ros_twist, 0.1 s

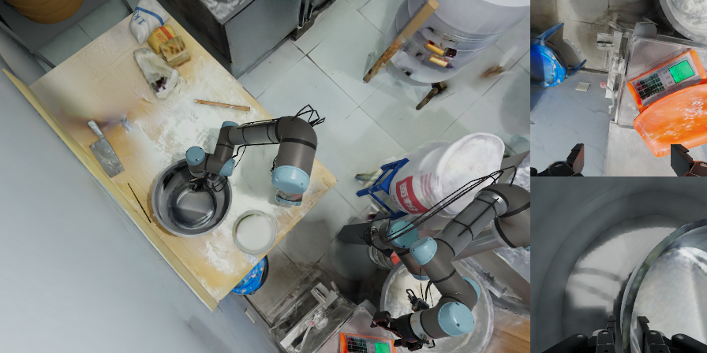R 350 -566 59, 24 8 -97, 94 21 25, 25. L 374 322 431, 50 -3 -87, 3 100 -2, 88. Camera 358 -181 1541, -15 -11 -98, -61 79 0

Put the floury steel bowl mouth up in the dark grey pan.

right_twist: {linear: {x: -0.013, y: -0.006, z: 0.174}, angular: {x: 0.00, y: 0.00, z: 0.00}}
right_gripper: {position: 0.026}
left_twist: {linear: {x: 0.000, y: 0.000, z: 0.000}, angular: {x: 0.00, y: 0.00, z: 0.00}}
left_gripper: {position: 0.088}
